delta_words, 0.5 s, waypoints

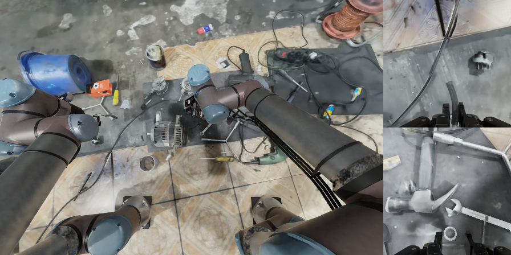R 77 681 238, 19 98 -8, -41 0 -91, 32. L -462 606 163, 0 100 1, -100 0 3, 14. Camera 739, -1 97 23, 100 1 0

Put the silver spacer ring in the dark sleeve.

R left 1 down 1 tipaway 0 close 1 L left 152 down 61 away 3 tipaway 0 close 14
